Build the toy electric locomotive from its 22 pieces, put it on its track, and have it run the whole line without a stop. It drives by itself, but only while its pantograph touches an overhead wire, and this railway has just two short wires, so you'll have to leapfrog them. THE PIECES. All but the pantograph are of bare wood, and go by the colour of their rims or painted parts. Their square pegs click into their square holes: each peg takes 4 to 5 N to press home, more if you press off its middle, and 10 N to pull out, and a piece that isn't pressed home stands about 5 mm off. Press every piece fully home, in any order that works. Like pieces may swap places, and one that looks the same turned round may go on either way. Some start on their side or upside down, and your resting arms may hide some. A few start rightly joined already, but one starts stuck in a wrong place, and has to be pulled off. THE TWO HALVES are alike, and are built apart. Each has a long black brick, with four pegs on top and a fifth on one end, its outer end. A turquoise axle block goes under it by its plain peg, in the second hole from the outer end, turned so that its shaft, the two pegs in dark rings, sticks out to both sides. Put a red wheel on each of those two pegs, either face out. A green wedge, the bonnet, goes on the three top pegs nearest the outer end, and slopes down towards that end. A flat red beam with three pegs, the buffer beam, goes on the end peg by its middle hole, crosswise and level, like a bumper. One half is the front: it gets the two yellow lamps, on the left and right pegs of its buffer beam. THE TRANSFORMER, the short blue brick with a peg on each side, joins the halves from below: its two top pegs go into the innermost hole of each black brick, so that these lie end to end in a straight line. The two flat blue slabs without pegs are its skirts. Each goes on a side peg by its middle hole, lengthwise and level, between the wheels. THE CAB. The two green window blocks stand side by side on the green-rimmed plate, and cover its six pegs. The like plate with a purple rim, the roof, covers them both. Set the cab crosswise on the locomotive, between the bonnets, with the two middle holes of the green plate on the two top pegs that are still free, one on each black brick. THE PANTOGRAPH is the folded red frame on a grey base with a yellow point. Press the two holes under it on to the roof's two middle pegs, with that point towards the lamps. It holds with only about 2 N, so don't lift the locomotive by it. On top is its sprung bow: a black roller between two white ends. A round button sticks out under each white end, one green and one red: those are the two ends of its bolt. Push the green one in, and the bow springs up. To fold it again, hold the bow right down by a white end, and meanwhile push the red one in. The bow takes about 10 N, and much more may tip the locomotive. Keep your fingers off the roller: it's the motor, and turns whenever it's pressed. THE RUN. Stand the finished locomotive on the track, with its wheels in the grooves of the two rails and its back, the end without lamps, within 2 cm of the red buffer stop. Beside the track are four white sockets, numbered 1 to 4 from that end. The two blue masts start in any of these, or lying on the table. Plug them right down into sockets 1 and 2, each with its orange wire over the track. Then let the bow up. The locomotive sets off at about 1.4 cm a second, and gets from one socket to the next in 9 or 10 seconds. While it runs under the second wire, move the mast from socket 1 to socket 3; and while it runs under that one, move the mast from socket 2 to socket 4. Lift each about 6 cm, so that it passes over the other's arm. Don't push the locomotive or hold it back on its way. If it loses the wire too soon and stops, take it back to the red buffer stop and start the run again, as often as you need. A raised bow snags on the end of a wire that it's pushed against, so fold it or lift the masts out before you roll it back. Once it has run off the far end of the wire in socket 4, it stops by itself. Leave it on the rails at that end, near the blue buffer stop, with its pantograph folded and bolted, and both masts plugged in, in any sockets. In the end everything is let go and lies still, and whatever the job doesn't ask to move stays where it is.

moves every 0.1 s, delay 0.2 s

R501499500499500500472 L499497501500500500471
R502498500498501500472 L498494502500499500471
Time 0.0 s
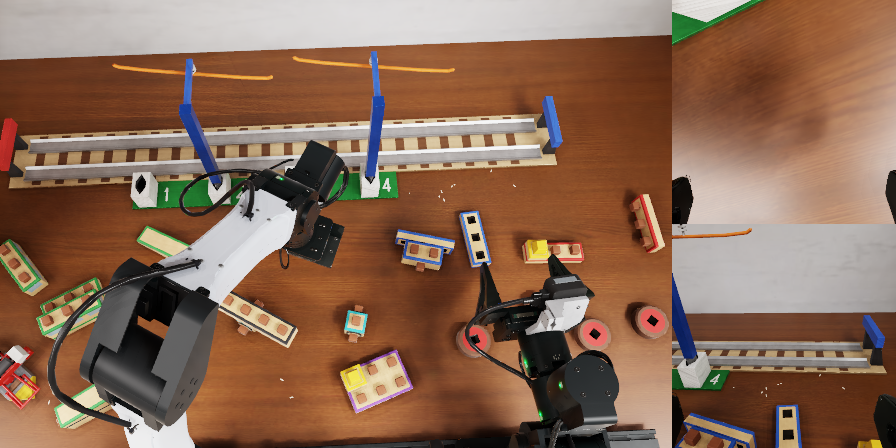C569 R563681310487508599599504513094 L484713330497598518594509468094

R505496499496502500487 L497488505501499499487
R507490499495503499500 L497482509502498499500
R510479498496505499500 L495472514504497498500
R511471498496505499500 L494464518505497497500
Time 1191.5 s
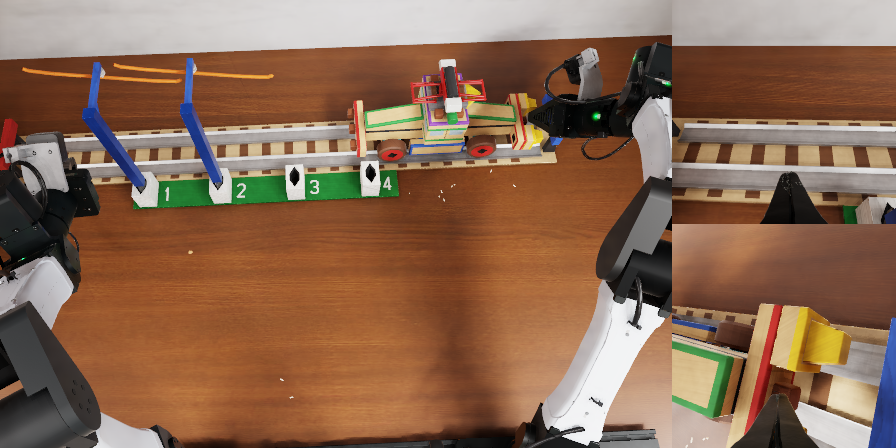C569 R584705383442567545581552526000 L398691354490544589599502510000

L501524497497501497500
L501526496497501497500
L501525497497501497500
L501523497497501496500
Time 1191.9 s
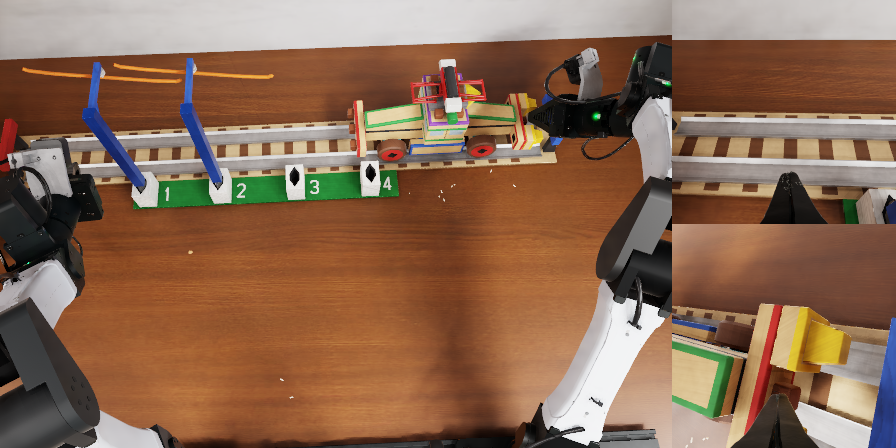C569 R584705383442567545581552526000 L399694353490544589599502510000

L500519498497501497500
L500517499498501497500
L499517499498501497500
L499518499497501497500
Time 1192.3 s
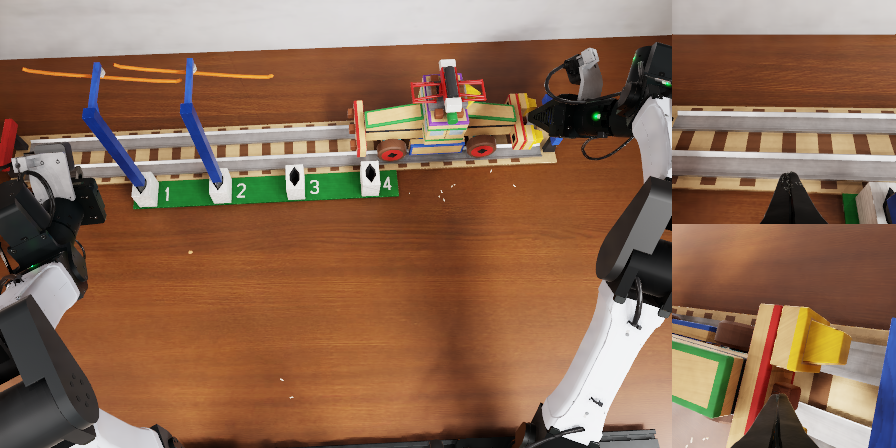C569 R584705383442567545581552526000 L399695353490545589599502510000

L500518499497501497500
L500518499497501497500
L500518499497501497500
L500518499497501497500
L500518499497501497500
L500513499498501497500
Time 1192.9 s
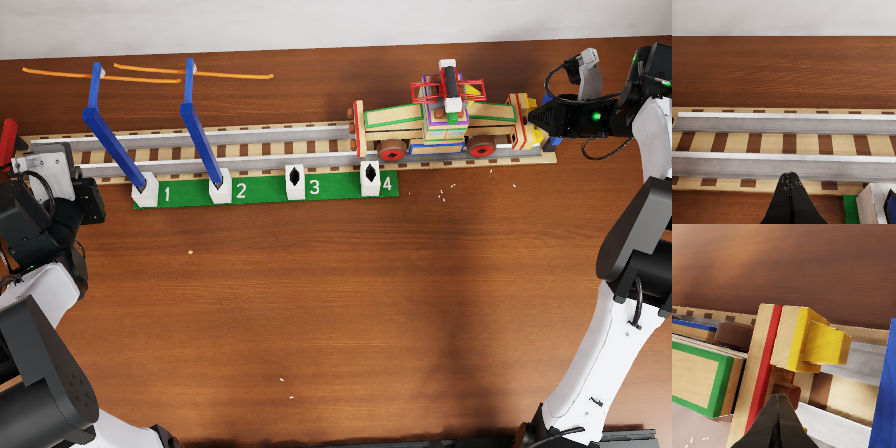C569 R584705383442567545581552526000 L399696353490545589599501510000

L500507499
L500502500
hold
hold
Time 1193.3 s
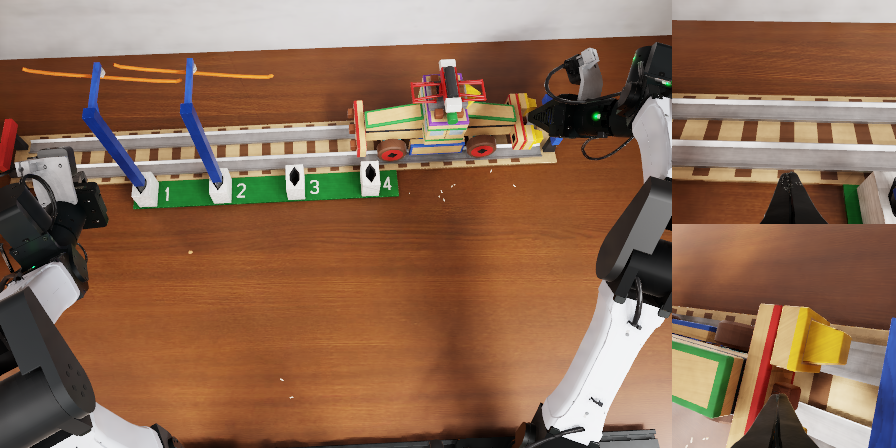C569 R584705383442567545581552526000 L399699352492547588600500509000

L500502500
L500502500
hold
hold
hold
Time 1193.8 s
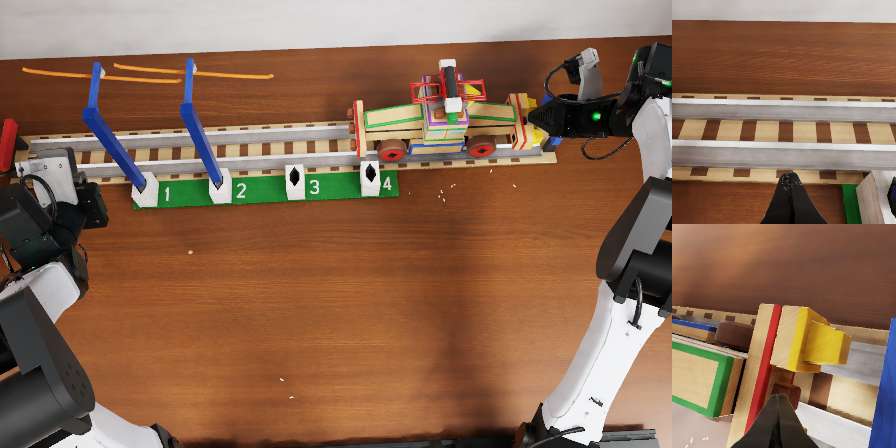C569 R584705383442567545581552526000 L399699352492547588600499509000

hold
R494499498
R489499496
R486498495
R486497494
R484497494497501499500
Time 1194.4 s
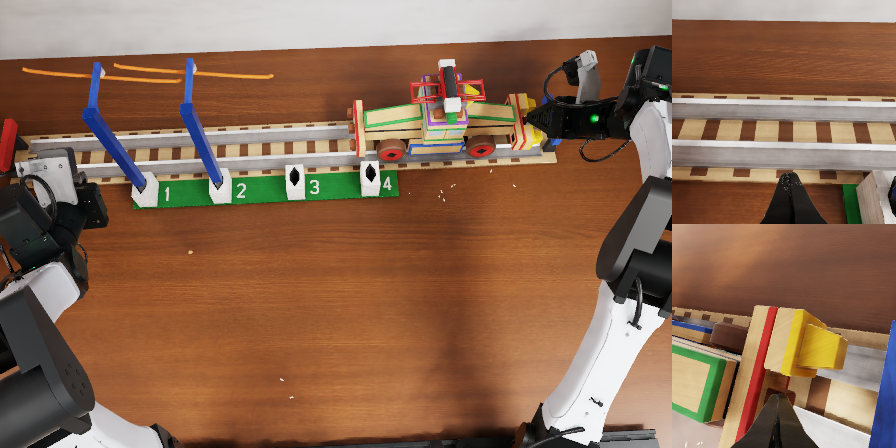C569 R584706383441566547581552528000 L399700352492547588600499509000

R481498494496501499500
R478498494496500499500
R476499494496500498500
R472498494497501498500
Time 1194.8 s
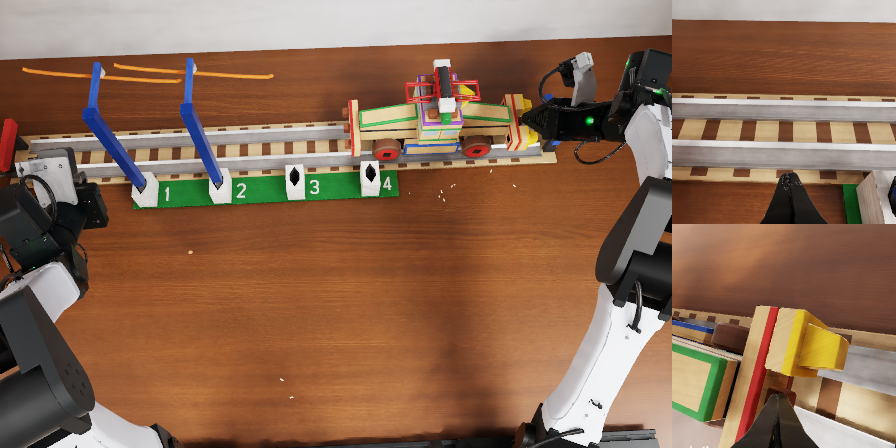C569 R581706383441565547580553528000 L399700352492547588600499509000

R469498493497501498500
R466499493496502498500
R466499493495502498500
R467499492495502498500
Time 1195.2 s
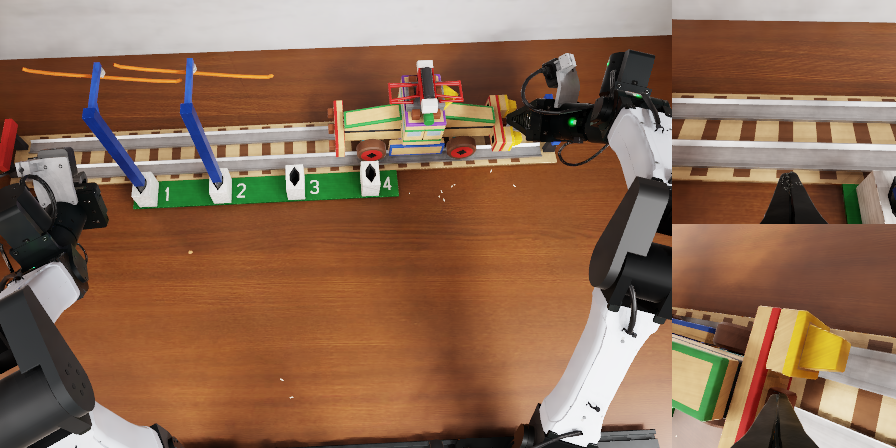C569 R574706382440564547580553530000 L399700352492547588600499509000

R469498493496502498500
R469498493497502498500
R468499493497501499500
R468499492497501500500
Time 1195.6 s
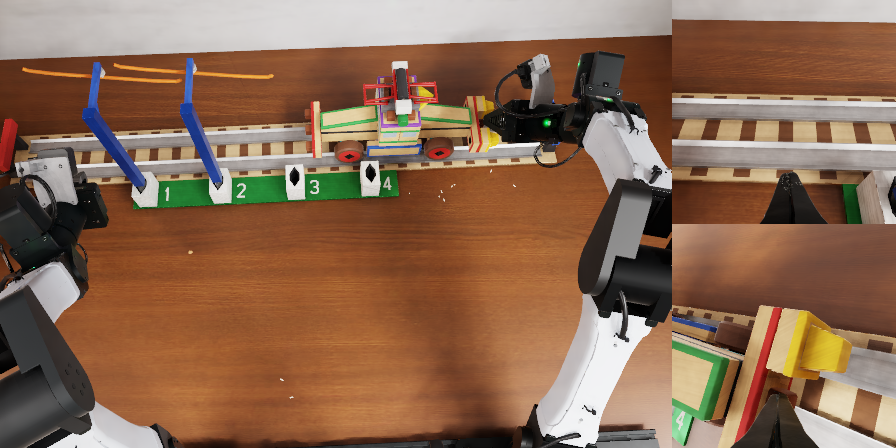C569 R564706382439564547579553530000 L399700352492547588600499509000

R467499492
R467499492497501500500
R467499492497500500500
R467499492498500500500
